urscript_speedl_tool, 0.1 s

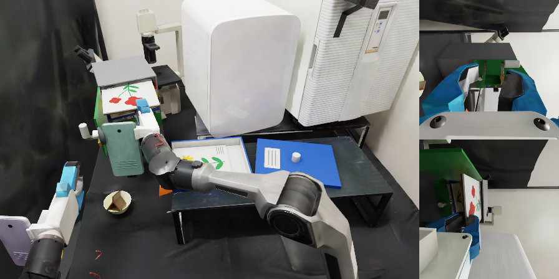R -196 429 714, -42 0 91, -1 -100 0, 7. L -336 522 542, -20 0 98, 0 -100 0, 40. Camera 744, 0 61 79, 100 1 0

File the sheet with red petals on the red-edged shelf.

speedl(in_tool([0.001, -0.003, 0.004, 0.00, 0.00, 0.00]), a=5) # right
rq_move(255) # right
speedl(in_tool([0.000, 0.000, 0.000, 0.00, 0.00, 0.00]), a=5) # left
rq_move(180) # left
